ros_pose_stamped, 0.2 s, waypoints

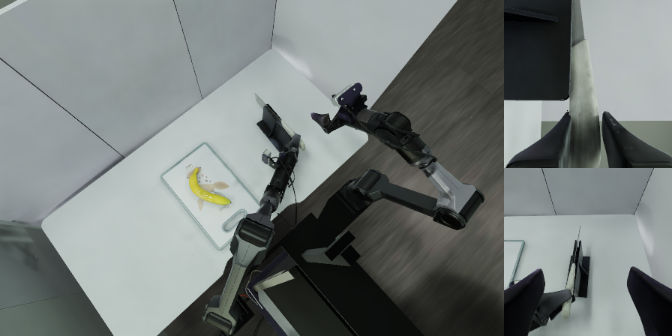R 251 -297 340, 79 3 -61, 4 -100 -1, 79. L 275 -246 137, 44 -90 -1, 1 -1 100, 29. Camera 75 134 1095, 22 -19 -96, -64 -77 0
right_pose: {position: {x: 0.2514, y: -0.2973, z: 0.3402}, orientation: {x: -0.897, y: -0.015, z: -0.442, w: 0.011}}
right_gripper: {position: 0.0792}
left_pose: {position: {x: 0.2754, y: -0.2459, z: 0.1371}, orientation: {x: 0.694, y: 0.160, z: 0.158, w: 0.684}}
left_gripper: {position: 0.0286}

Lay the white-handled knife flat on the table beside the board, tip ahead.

right_pose: {position: {x: 0.2515, y: -0.2972, z: 0.3403}, orientation: {x: -0.897, y: -0.016, z: -0.443, w: 0.011}}
right_gripper: {position: 0.0800}
left_pose: {position: {x: 0.2750, y: -0.2448, z: 0.1641}, orientation: {x: 0.695, y: 0.160, z: 0.158, w: 0.683}}
left_gripper: {position: 0.0116}
